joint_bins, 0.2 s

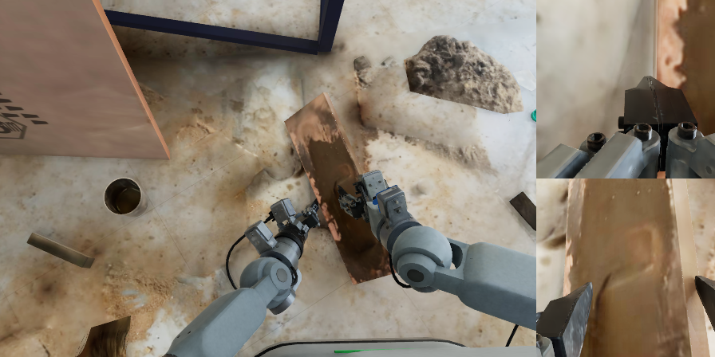R joints -49 61 -42 98 58 -21 49, 378 3 106, 60 20 -77, 34 -94 2, 61. L joints 67 -57 22 -78 -93 -9 -2, 357 75 12, 63 -43 -64, 26 -66 70, 0. Camera 157 198 1125, 23 -1 -97, -4 -100 0

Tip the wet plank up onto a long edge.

127 138 126 131 127 120 144 147 130 130 127 128 128 127 127 0
